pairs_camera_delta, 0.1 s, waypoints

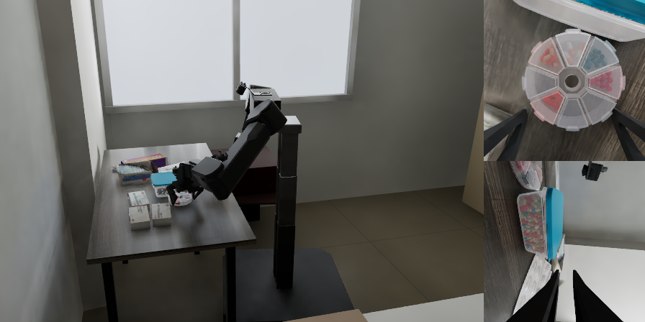R -174 18 2065, -96 17 -24, -7 -91 -40, 16. L -250 167 1888, -19 81 56, 81 -19 55, 99. Base. Camera 829, 0 -94 -34

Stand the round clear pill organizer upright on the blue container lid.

R: position x=+0 y=+0 z=+0 rotation rx=+0.4 ry=+0.3 rz=-0.1 grip=+1 | L: position x=-6 y=+1 z=+15 rotation rx=-0.1 ry=-0.1 rz=-0.2 grip=+1
